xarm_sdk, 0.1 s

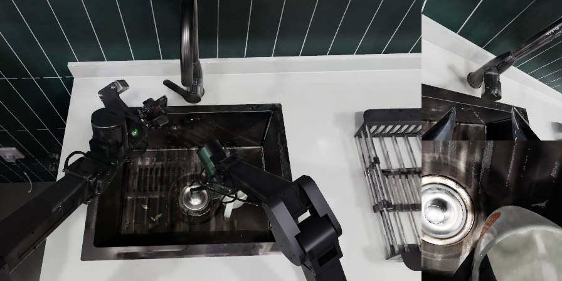R 410 -71 -128, 19 4 -98, 17 -99 0, 6. L 521 81 147, 86 -39 -34, -7 -73 68, 55. Camera 67 -28 829, 46 -2 -89, -4 -100 0
right.set_servo_cartesian([409.8, -71.4, -128.2, -179.7, -11.2, 9.7])
right.set_gripper_position(55)
left.set_servo_cartesian([521.4, 80.7, 147.0, 116.4, -40.6, 47.5])
left.set_gripper_position(534)

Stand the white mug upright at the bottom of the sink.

right.set_servo_cartesian([413.7, -71.3, -132.7, -180.4, -12.1, 9.7])
right.set_gripper_position(0)
left.set_servo_cartesian([521.4, 80.7, 147.1, 116.4, -40.6, 47.5])
left.set_gripper_position(536)
